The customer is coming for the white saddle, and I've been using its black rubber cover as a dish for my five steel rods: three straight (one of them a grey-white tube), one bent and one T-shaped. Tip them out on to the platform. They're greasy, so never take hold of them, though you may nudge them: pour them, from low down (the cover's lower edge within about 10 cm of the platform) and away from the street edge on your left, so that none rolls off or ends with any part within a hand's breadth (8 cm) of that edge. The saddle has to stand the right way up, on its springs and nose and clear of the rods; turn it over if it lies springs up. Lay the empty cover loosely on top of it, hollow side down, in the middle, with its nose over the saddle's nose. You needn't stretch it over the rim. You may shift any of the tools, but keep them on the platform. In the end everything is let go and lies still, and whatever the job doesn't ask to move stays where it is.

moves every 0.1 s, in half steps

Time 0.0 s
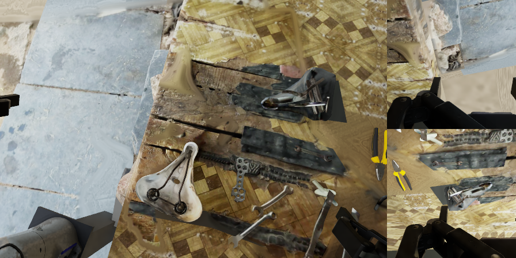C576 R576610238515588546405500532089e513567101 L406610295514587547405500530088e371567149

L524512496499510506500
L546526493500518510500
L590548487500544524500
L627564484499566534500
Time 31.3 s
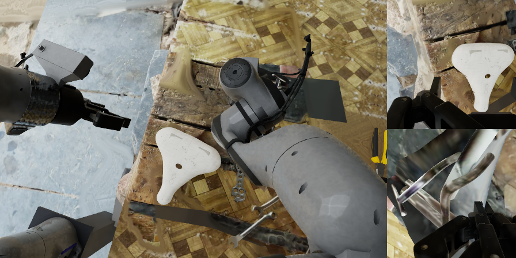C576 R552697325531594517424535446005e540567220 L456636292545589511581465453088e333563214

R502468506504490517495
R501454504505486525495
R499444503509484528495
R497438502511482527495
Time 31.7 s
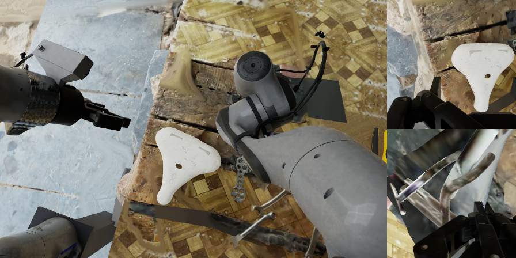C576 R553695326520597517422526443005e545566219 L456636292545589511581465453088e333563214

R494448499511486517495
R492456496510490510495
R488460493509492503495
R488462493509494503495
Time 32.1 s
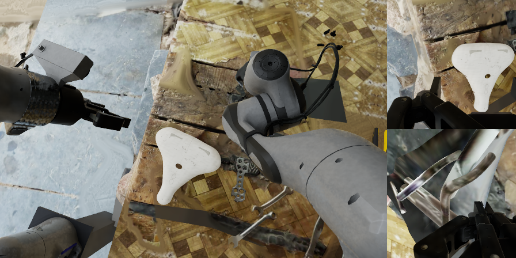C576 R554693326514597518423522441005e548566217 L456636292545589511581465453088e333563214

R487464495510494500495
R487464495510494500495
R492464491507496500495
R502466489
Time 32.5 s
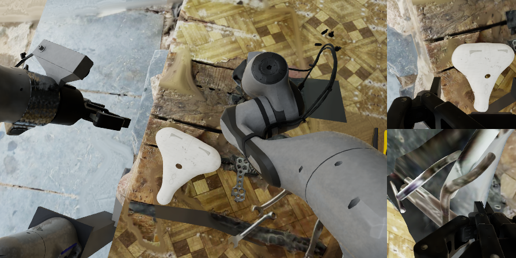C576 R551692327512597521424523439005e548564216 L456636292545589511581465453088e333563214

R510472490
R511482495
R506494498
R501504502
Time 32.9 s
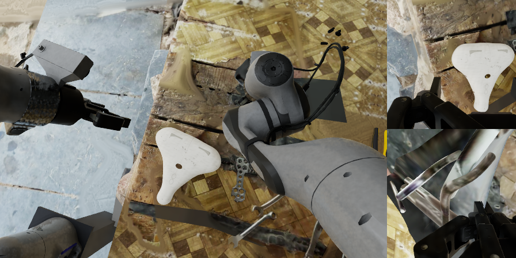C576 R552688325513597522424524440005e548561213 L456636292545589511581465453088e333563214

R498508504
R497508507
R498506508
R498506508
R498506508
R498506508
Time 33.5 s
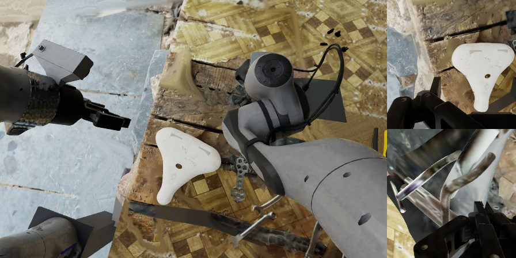C576 R552688325513597522424524440005e548561213 L456636292545589511581465453088e333563214

R498506508
R498504508
R500500507
R500500507
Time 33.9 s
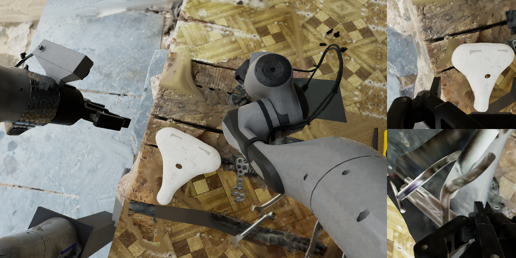C576 R552689325513597522424524440005e548562214 L456636292545589511581465453088e333563214

R501498504
hold
hold
hold
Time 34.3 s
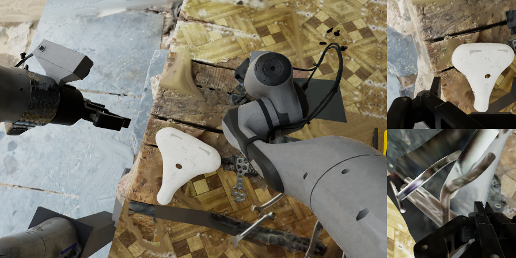C576 R552689326513597522424524440005e548562214 L456636292545589511581465453088e333563214

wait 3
R501494494501500509495
R500488493504498519495
R506482491505498535495
R513478491506498544495 Le485518517
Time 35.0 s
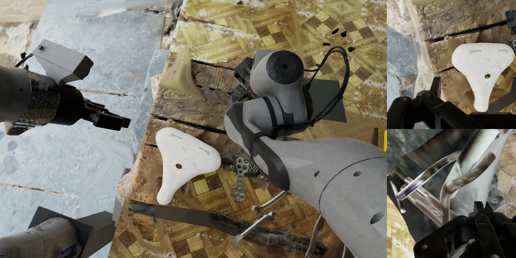C576 R551688326506597522423519440005e550562213 L456636292545589511581465453088e333563214

R524476489505500550495 Le482522520
R528476491506500552495
R526470492504500553495
R523464491504500553495 L504500502
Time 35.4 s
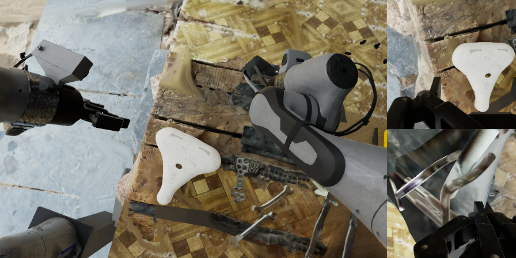C576 R556684325482595524420500440005e563563208 L456636291545589511581465452088e331564214

R522456497504498555495 L504500502e484522526
R524450503506498554495 L502498503e486520522
R523448509505498557495 L502498503
R522448511506500559495 L501496502
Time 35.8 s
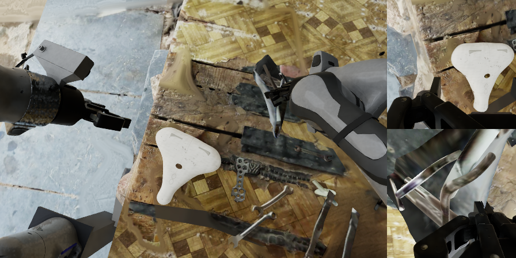C576 R562679322457587525423479440005e576566202 L456636291545589511581465453088e329567218

R512450514506500559495
R504452517507500560495
R500452517507500560495 Le493508507
R497448517508500562495 Le492510510
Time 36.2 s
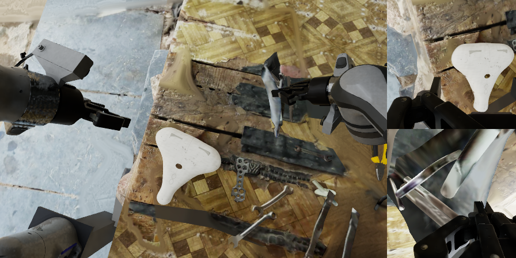C576 R565674322437573526430460441005e587573199 L456636292545589511581465453088e329568218

R501448516508500562495
R503448515508500562495
R506450513507500563495 L526492499496496498500
R506452513508500565495 L549486501496492498500
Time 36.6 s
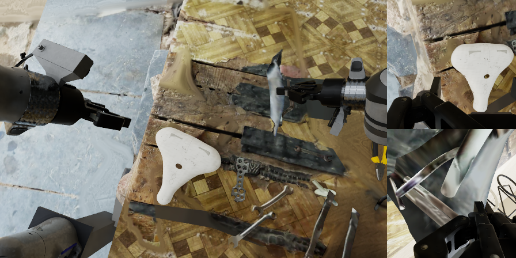C576 R566670323421555527442445441005e595583198 L457636291545588511581464454088e329568220

R509448513508500565495 L590472501493482497500
R509444513509500566495 L624464505491474497500
R512442514509500566495 L654458509485460496500
R513440513509500566495 L670456512481450496500
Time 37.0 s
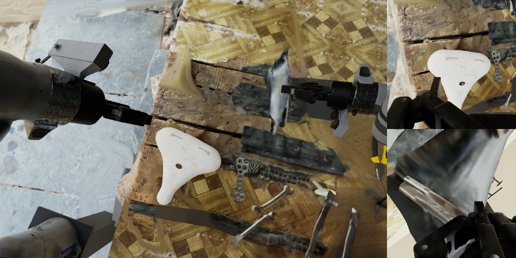C576 R568667323410535527456433440005e600593198 L469630290549587510583458464088e334565228

R521442510509502566495 L681456517479440497500
R529444507509502566495 L683456520479434497500
R536430502496502565495 L684458525479432497500
R540418499484502565495 L683460527479432495500
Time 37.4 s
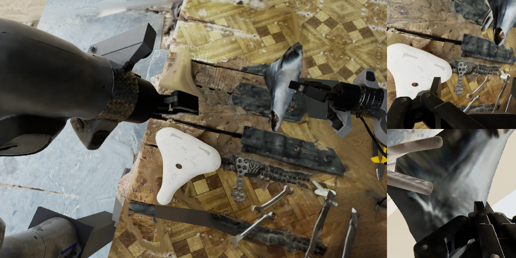C576 R572659323404506529477424439005e604605199 L497620289550586511587450500088e359550233

R501408497459498567495 L684464529481434494500
R461402495442494571495 L684470532481438494500
R424406491430486572495 L677494539487446495500
R403414486425480571495 L668516548491454497500
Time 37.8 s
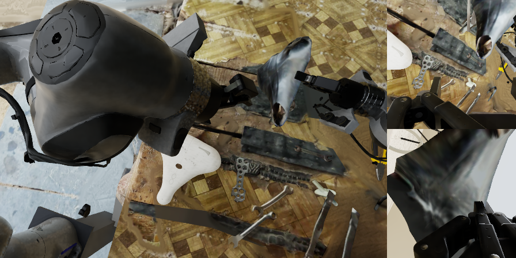C576 R568646324406483529504408460005e604608198 L522615288550586512580449531088e386543228

R400424481432476563495 L638542553500466500500
R405432478436476556495 L613558559509478503500
R422444478451480541495 L579560562517488503500
R437452478463484530495 L553562563518492505500
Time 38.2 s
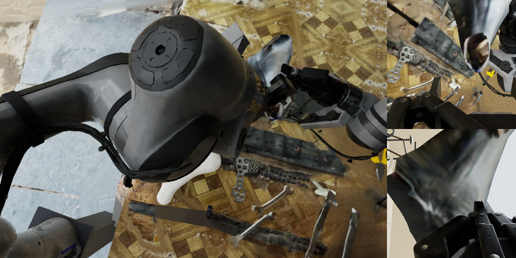C576 R555637324410466526531406486005e604607199 L539620288550586513576449540088e411542216

R460468481474490518495 L525552561515494504500
R477480484481494511495 L506540554512494504500
R489488488485496506495 L497528548508496502500
R495492489488498503495 L494522541507496500500
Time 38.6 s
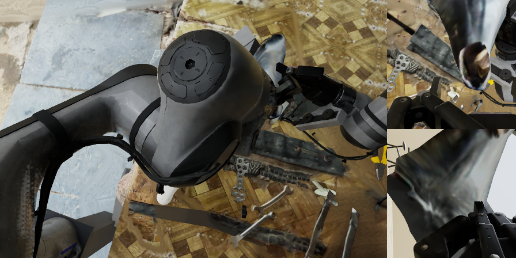C576 R552634323410463525536407492005e604606199 L542622291548586517576449540088e419545211

R495492489488498503495 L492522537
R495494489489498502495 L492524534
R494496492492500503495 L491524530
R495498493494500502495 L495520521
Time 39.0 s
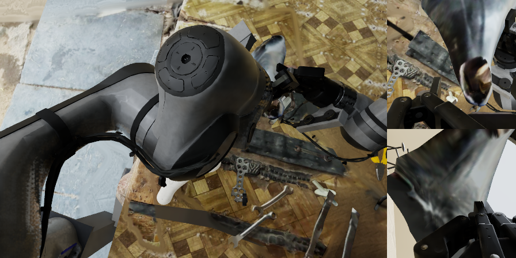C576 R551633322411463526537407495005e604605198 L542624295548585519576448540088e421545211

R498500497 L497514509
L500508500
L499502496
L499498496
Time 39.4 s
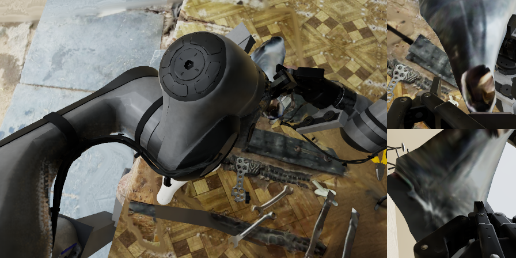C576 R551633321411463526538407497005e604604197 L542626296548585520576448539088e422546210

L498496497
L498496497
L498496497
L498496497
L498496497
L498496497
L498496497
L498498497
L498500497
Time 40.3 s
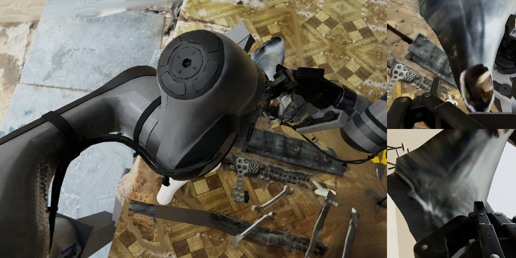C576 R551633321411463527538407497005e604604197 L542625296548585520576448540088e422546211

L498502497
hold
hold
hold
hold
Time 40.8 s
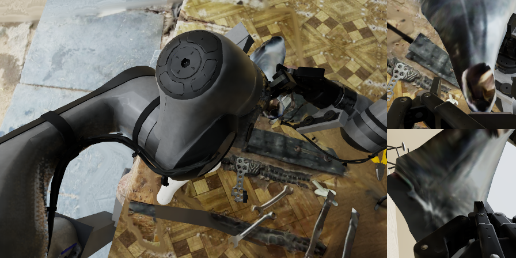C576 R551633321411463527537407497005e604604197 L541625296548585520576448540088e422546211

hold
hold
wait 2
L513520508498500501500
L529542514495500503500
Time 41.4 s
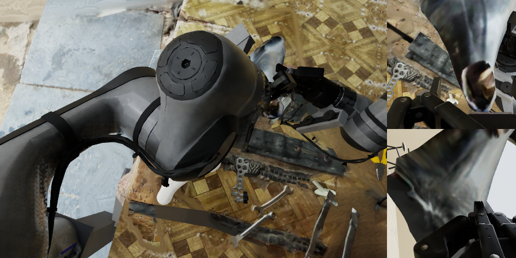C576 R551633322411463527537407497005e604604197 L542626295549585519576448540088e422546211

L541564521
L551582528499498506500
L550580531502498506500
L548572528502498506500
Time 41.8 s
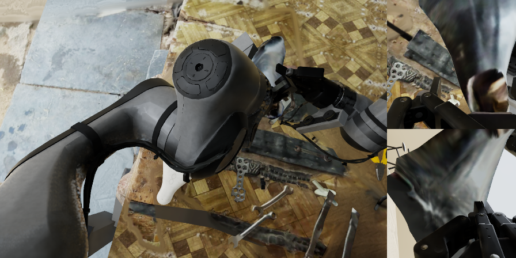C576 R551633322411463526537407497005e604604197 L546634296549586517576449540088e429549210

L538550527
L529532524
L520518523
L517514518
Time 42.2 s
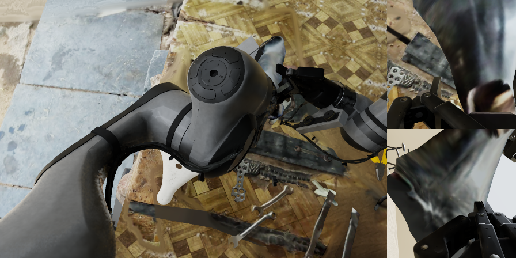C576 R551633321411463526537407497005e604604197 L548638297548586518577450540088e434552210

L513512515498498501460
L513514513498498501460
L511514512499500503460
L508512509501500502460
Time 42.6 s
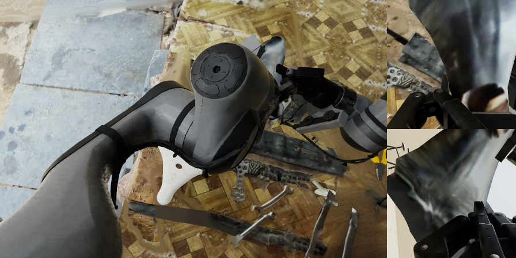C576 R552634322411463527537407496005e604604197 L550638298548586517576449540068e436553211

L503512505501500502460
R493496497 L501510504501498502460
R491498497500498500540 L498508504501498502460
R486502497500498500540 L497506502
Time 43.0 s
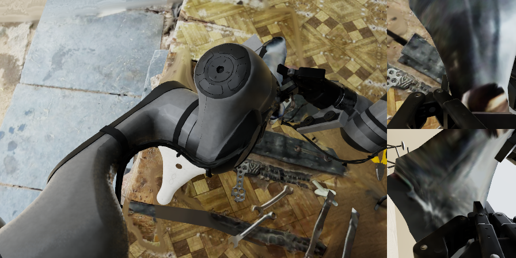C576 R552634322411463527538407496011e604604197 L550639299547586518577450540068e437554211

R500508493500498500540 L497504502
R518518490499500498536
R548534484499500498527 L502486496
R573548479499502498517 L502482496
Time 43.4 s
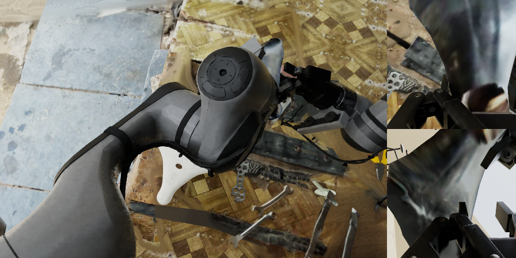C576 R554634320411462526539408496049e605605197 L550641299546587518577451540068e438555210

R599558457497498492508 L477474499
R614562437497494488500 L450470501
R608548409494480470500 L408472475508506502490
R598532395488470455500 L376478446518512505490
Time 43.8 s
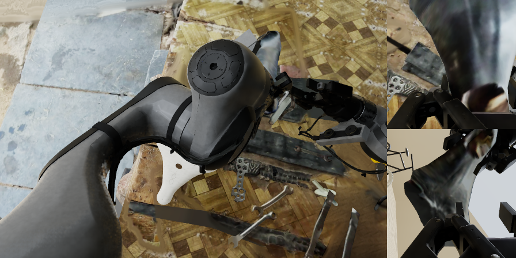C576 R567639312410464523536407495053e606607194 L547638302546586520577450539068e436553210

R579520393485464440500 L378490421521516505490
R567512396484460431500 L395506400514518503490
R557510403482462428500 L419520403507520500490
R554512410483464429500 L437524412503518501490
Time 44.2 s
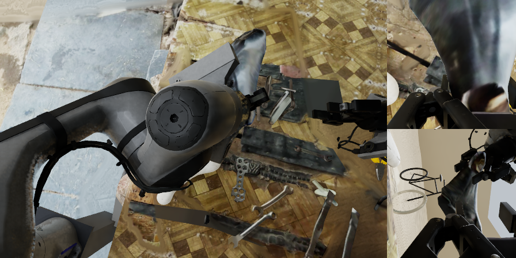C576 R579638294400491503509400502053e606600192 L531635296541585533582450527068e415544212

R553516418483470436500 L444524415504520499490
R552520421486476444500 L444516415510522500490
R547522434487484456500 L435510404519528504490e365492558
R536526456489490469500 L448502417516524501490
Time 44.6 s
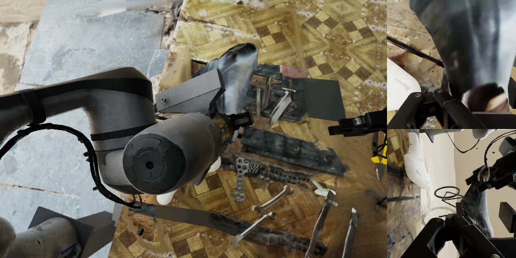C576 R584637284401511491488401506053e603592192 L524638289539584537586452517068e402541221

R531528464491494477500 L435500411523526506490
R523530477493496483500 L410514399537532518490
R520530484495498486500 L382532380554538529490
R517530489495500486500 L370556371562540538490
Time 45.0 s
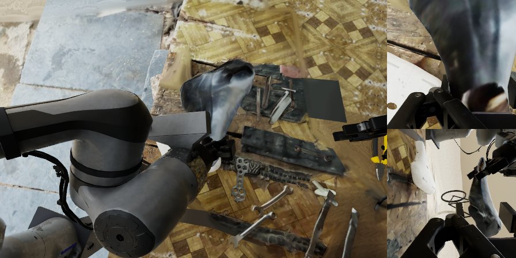C576 R586637280402516488483402507053e602590191 L514641278538580547591459497068e389541222

R514528493497500488500 L366574371564540541490
R514528493497500488500 L374602387561538543490
R514526493497500488500 L384622400557534544490
R512522497498500489500 L401636420545528537490
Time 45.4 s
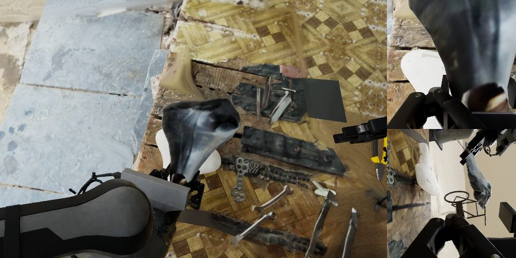C576 R587638280402518487481402508053e602590191 L496654262531570564595485472068e382540219

R507514500499502491500 L418642433537522530490
R504508502501502494500 L440632444525516522490
R501506504 L453622452516512513490
R499504506 L467596462510508508490
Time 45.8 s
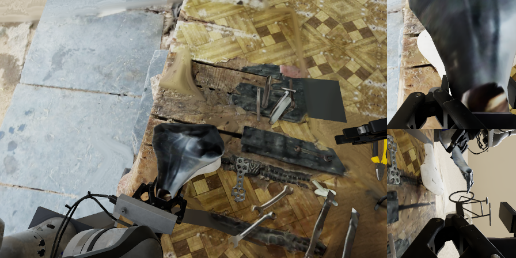C576 R588640279403521488478403509053e602589192 L484675253527565571593501464068e396540214

R498504504 L474576469508508504490
R497504502 L484548477504506502490
R497504499 L493526483504508502490
R497502499 L498512487503508501490
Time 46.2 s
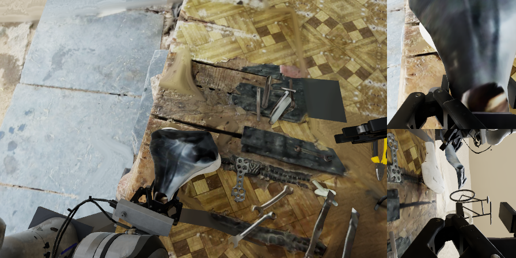C576 R588640280403522488477403509053e602589192 L481682252526564572593503464068e405541211

L501504487503508501490
L501502487503508501490
L500504486503506501490
L498504487503506501490
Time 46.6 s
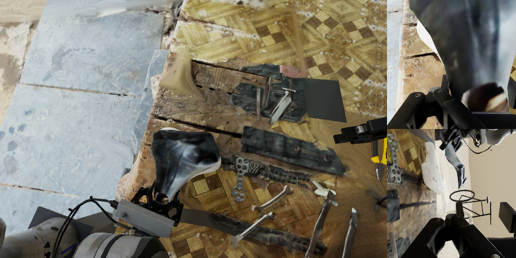C576 R588640280403522488477403509053e602589192 L482682251527564572593503463068e405541211

L496504491
L495504496
L493502500
L494500502
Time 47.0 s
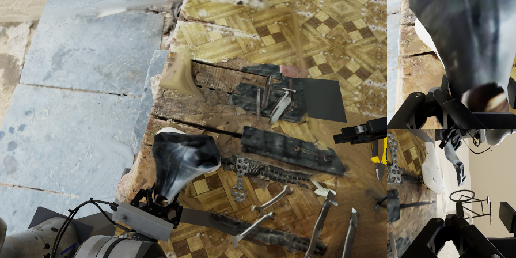C576 R588640280403522488477403509053e602589192 L482683250528563572592504461068e406541211

hold
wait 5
L499520496489500502490
L502544492482500505490
L501560487477500506490
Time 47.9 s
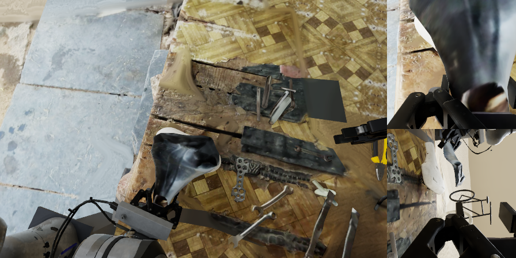C576 R588640279403521488477403509053e602589191 L481685249528566570592503461068e407541211

L503570491477500509490
L509566499483500507490
L513560505489500505490
L516554509492500503490
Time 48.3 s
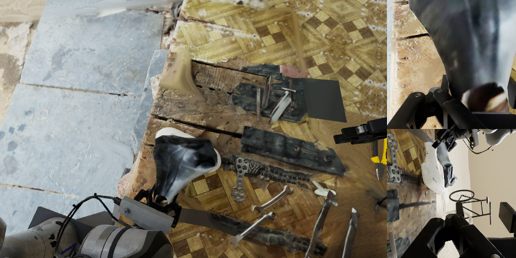C576 R588640279403521488477403509053e602589191 L480692248527571566592502460068e413543210

L516550509495500503490
L514546510
L514544510
L513542508494498502490
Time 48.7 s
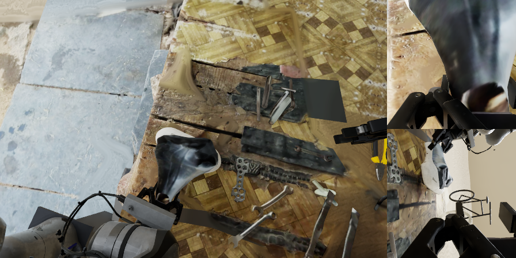C576 R588640279403521488478403509053e602589191 L481696249527570566592502460068e419545208

L512540507494498502490
L511532505494498502490
L509526503494500502490
L508520502494500502490
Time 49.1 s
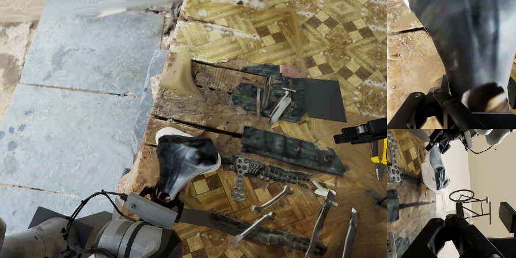C576 R588640279403521488478403509053e602589191 L482699250527570566592502461068e423546207

L507516500494500502490
L506514498494500502520
L506514498494500502520
L504514499495500503520
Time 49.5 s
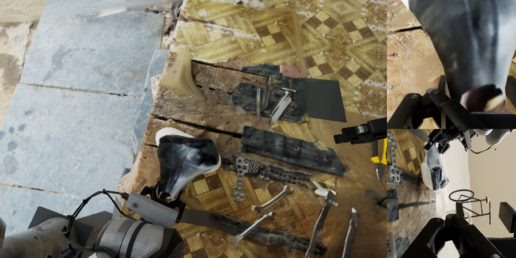C576 R588640280403521488478403509053e602589191 L482699250527571565592502460074e424547207

L502512499497500502514
L498488494
L496464491
L492424488495500503500
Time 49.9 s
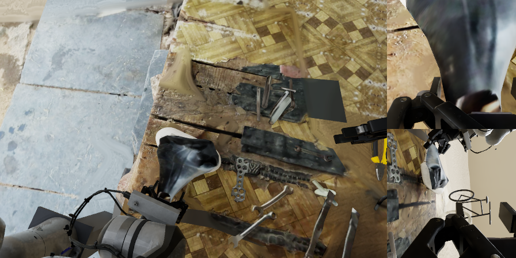C576 R588640280403521488478403509053e602589191 L483699250526572564592502461088e423546208

L489386488493500505500
L484360494489500505500
L477346501485500506500
L467358508486500505500
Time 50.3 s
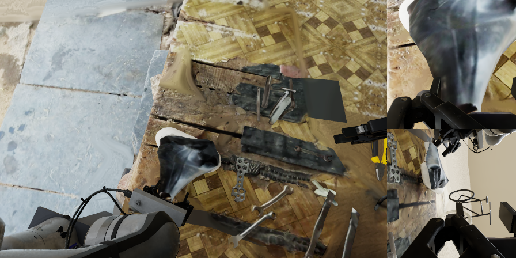C576 R588640280403521488478403509053e602589191 L487684251525575561592502461088e407541212

L459376511487500506500
L456406506492502506500e332498527
L457432500495502506500e369506514
L461460495497502507500
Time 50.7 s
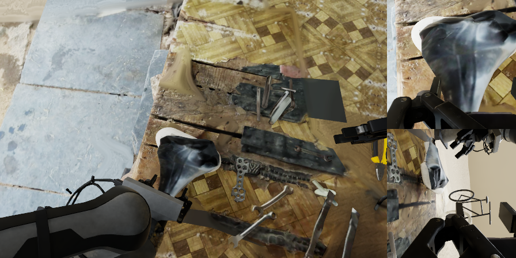C576 R588640280403521488478403509053e602589191 L486670254525578557592499461088e387540217

L466480492500500507500
L469490490500500507500
L472496490500500507500
L474496491500500507500
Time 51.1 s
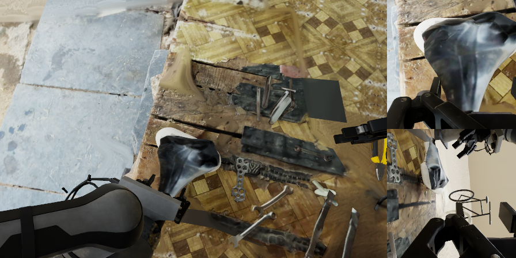C576 R588640280403521488478403509053e602589191 L485669254525578557592499461088e383540217

L474496491500500507500
L478494493
L484494494
L492494496
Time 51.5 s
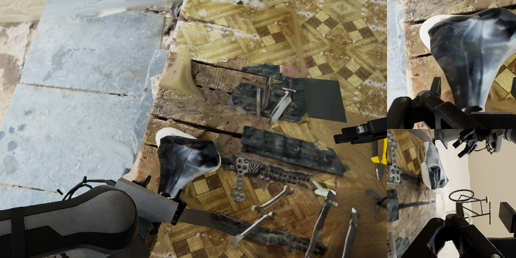C576 R588640280403521488478403509053e602589191 L482668253523579557592502461088e380540217

L496498498
hold
hold
L504502502
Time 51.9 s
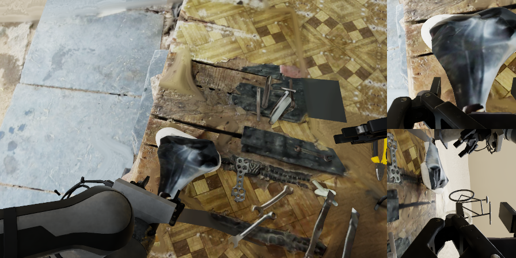C576 R588640280403521488478403509053e602589191 L481668252523579557592501460088e378541218

L504502502
L506502501
L504502502
L506502501
L506502501
L506502501
L506502501
L506502501
L504502502
L503502501
hold
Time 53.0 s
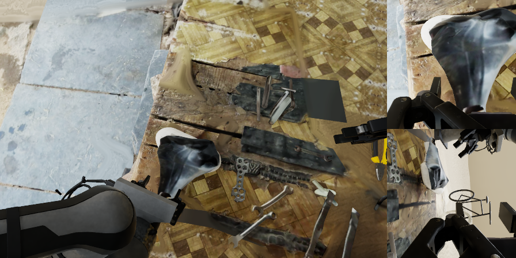C576 R588640280403521488478403509053e602589191 L481668253523579557592502460088e379540217

hold
hold
hold
hold
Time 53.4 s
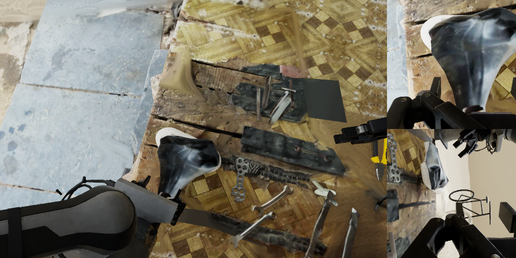C576 R588640280403521488478403509053e602589191 L482668253523579557592502460088e380540217

hold
